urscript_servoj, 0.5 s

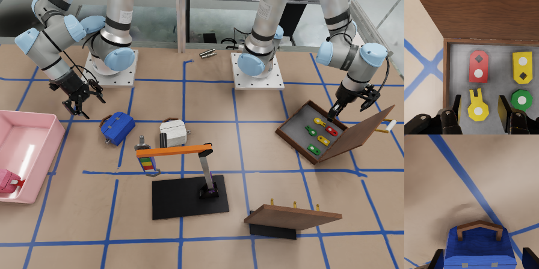R joints 40 -115 152 -118 -61 68, 321 -351 87, 26 43 -87, -86 52 0, 88. L joints -32 -90 -137 -34 87 17, 340 639 84, 13 11 -99, 65 -76 0, 46. Camera 866 12 838, -50 7 -86, 3 100 6
servoj([0.6913, -2.0108, 2.6591, -2.0571, -1.0726, 1.1873]) # right
rq_move(2) # right
servoj([-0.5569, -1.5653, -2.3991, -0.5869, 1.5124, 0.2922]) # left
rq_move(123) # left

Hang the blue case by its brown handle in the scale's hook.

servoj([0.7920, -1.7458, 2.7439, -2.4613, -1.0590, 1.3008]) # right
rq_move(0) # right
servoj([-0.5763, -1.7435, -2.3901, -0.4167, 1.5154, 0.2732]) # left
rq_move(124) # left
